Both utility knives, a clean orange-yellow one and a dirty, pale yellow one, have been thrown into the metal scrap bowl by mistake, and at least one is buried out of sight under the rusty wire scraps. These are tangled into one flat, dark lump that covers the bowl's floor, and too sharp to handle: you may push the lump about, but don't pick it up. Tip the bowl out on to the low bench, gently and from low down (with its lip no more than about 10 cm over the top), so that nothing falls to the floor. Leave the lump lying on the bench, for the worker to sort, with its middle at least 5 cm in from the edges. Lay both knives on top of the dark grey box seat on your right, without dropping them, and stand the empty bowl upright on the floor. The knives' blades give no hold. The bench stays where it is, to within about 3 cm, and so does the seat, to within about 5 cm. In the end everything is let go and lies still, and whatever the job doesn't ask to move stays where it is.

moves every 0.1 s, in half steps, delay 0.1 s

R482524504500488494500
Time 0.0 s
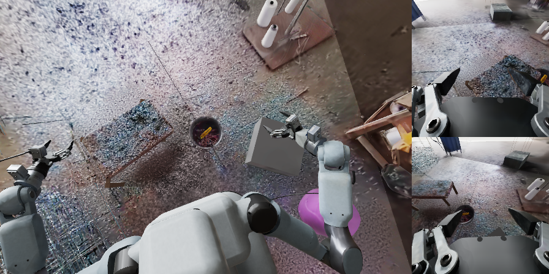C579 R577717317447558562575497567102e621689182 L340719289501557582600499499101e371681142

R463546508499478490500
R446570507496468487500e538450558
R440580507496462484500e541446575
R432600507495456480500
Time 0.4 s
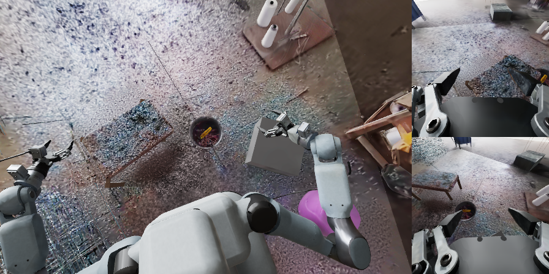C579 R569726319441562552561492578102e626684190 L340719289501557582600499499101e371681142

R426606509495454480500
R422608511495452480500
R425608511496452479500
R425608511496452479500
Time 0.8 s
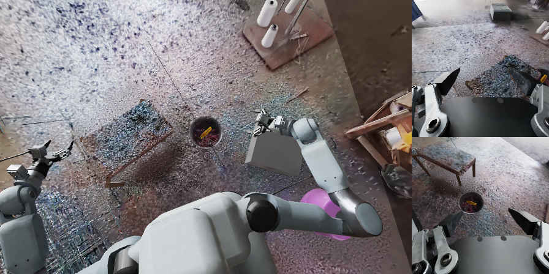C579 R553746321437571531530486594102e632676215 L340719289501557582600499499101e371681142

R426610509496452479500
R428610511495450477500
R430610511495450477500
R430608511498452477500
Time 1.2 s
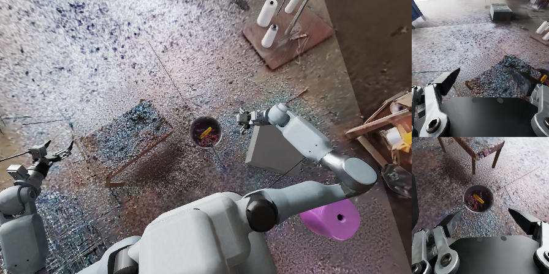C579 R536767323442581508493486599102e627668250 L340719289501557582600499499101e371681142

R432612507498454477500
R429610498498454477480
R429610495498456477480
R431606491498458480462
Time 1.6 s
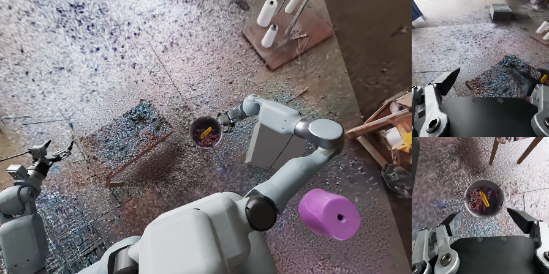C579 R521788324455589489459490591092e607666282 L340719289501557582600499499101e371681142

R432602490498460480472
R446586490498468483468
R454570492499474487480
R472550496500482492483e419512533
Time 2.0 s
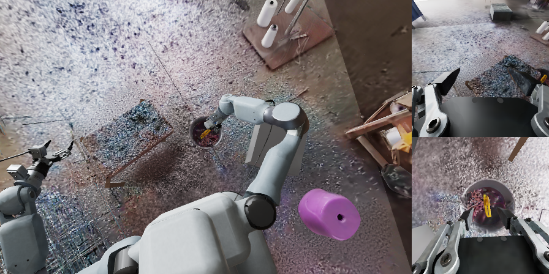C579 R507806322470593478436498577052e583673300 L340719289501557582600499499101e371681142

R479534498500488494491e433500525
R498516504500494494495
R503504506
R504500504
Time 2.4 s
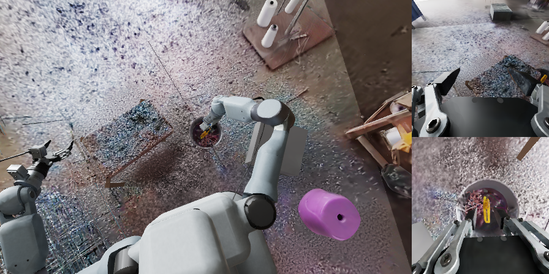C579 R503812321476594476430500572039e572674304 L340719289501557582600499499101e371681142

hold
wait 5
R500520503
R500540506
R501564504
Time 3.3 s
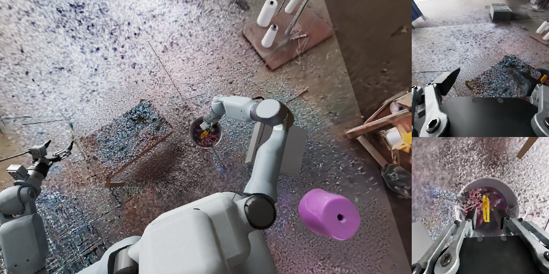C579 R504814322476594476430500571039e570676304 L340719289501557582600499499101e371681142

R501576507
R503578509500504500500e446544504
R503574509e445540503
R511558509
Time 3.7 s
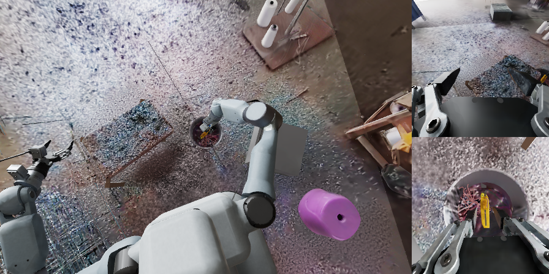C579 R502827323474593476431500572039e563684305 L340719289501557582600499499101e371681142

R510546504
R504528502
R501518499e473502504
R500508500e477494505
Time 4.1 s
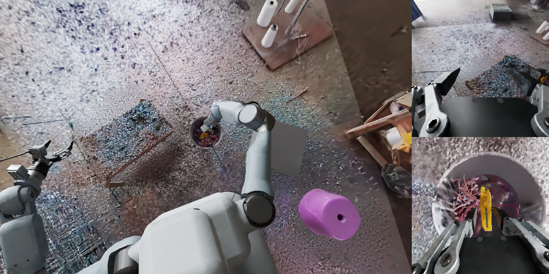C579 R504835323475594476431500573039e558690304 L340719289501557582600499499101e371681142

R506502503
R504500504
hold
hold
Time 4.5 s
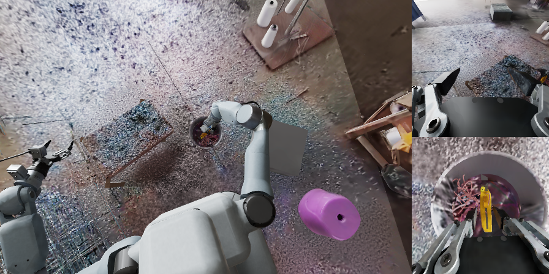C579 R504835324475594476431500572039e555689305 L340719289501557582600499499101e371681142

hold
R500500500500500500461
R500500500500500500461
R500500500500500500473
R501500499500500500476
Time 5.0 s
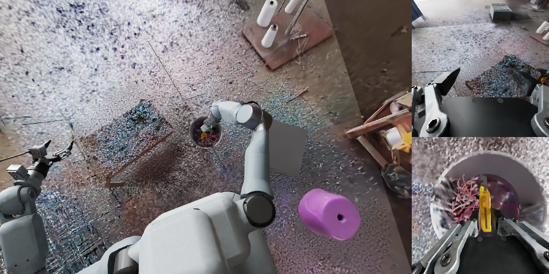C579 R504835324475594476431500572025e555689305 L340719289501557582600499499101e371681142

R501500499500500500476
R500500500500500500476
R499484499
R499466499
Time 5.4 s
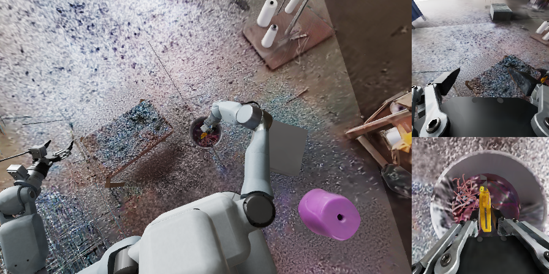C579 R504835324475594476431500573025e556688305 L340719289501557582600499499101e371681142

R500444497
R500432494e512430510
R499432490e511430509
R503438489
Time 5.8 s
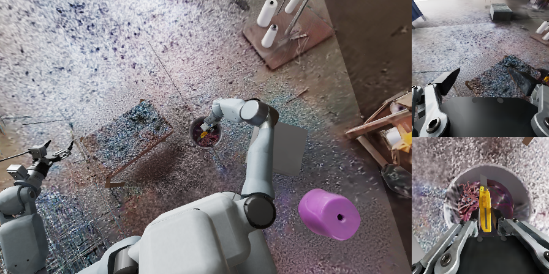C579 R504825323475594476431500573025e559679306 L340719289501557582600499499101e371681142

R505454487
R502466487
R499482490
R499494496
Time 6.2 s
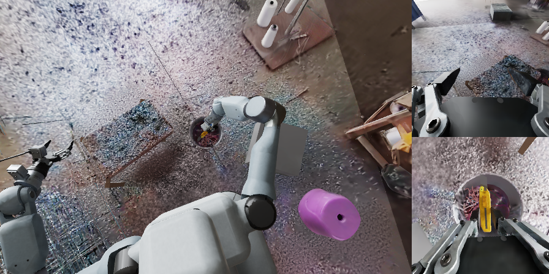C579 R505816322475594476431500573025e562671307 L340719289501557582600499499101e371681142

hold
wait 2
R517476498500506500490
R533450494500514500490
R545432493500520500490
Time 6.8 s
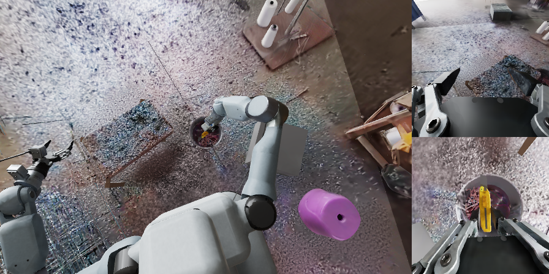C579 R507813321475594477433500575025e565668306 L340719289501557582600499499101e371681142

R544426488500520500490
R561424486499524501490
R574424485500528503490
R592436481500530500490
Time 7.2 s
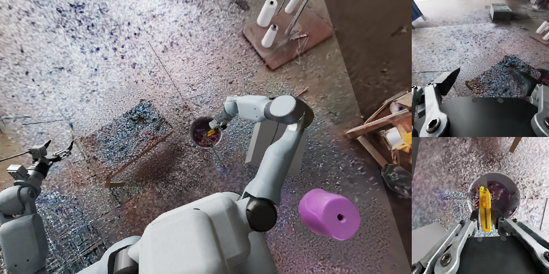C579 R519799320471594482447500585025e582656299 L340719289501557582600499499101e371681142

R595444478499530501490
R607460479499530501490e626496400
R614474480501532501490e626516386
R617486477500534503490
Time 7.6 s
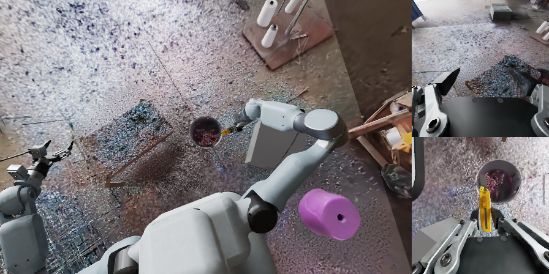C579 R541790317469594488466501594025e606653281 L340719289501557582600499499101e371681142

R618490479500532503490
R622492483501534501490
R616492486503534503490
R603490493503540509490
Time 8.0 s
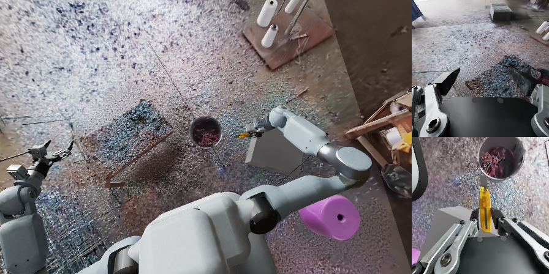C579 R568790310469595493486502599025e627668250 L340719289501557582600499499101e371681142

R619482503506542506490e503572373
R630488500506534500490
R632500485500530500490
R622510486500528500490
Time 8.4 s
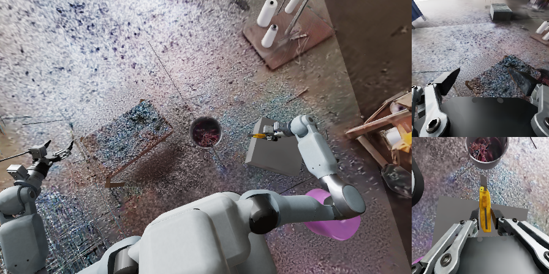C579 R591788308465594503511500599025e630690222 L340719289501557582600499499101e371681142

R615516490501524499490
R595524487500518500490e503486486
R582528491500514500490e504480499
R564532492499508499490
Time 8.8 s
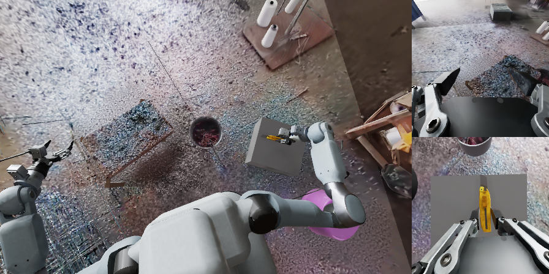C579 R611792306466594509525500597025e630691215 L340719289501557582600499499101e371681142

R547536491499506499490
R527530496
R517522500
R507514502
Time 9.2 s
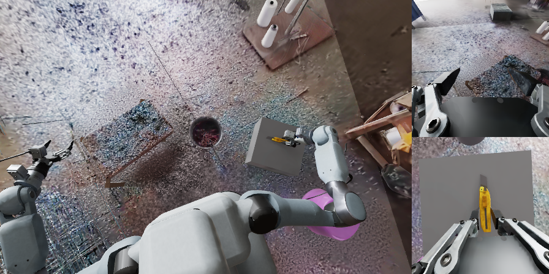C579 R619798304467594509528501596025e630690216 L340719289501557582600499499101e371681142

R504510502
R504506502
R504502502
hold
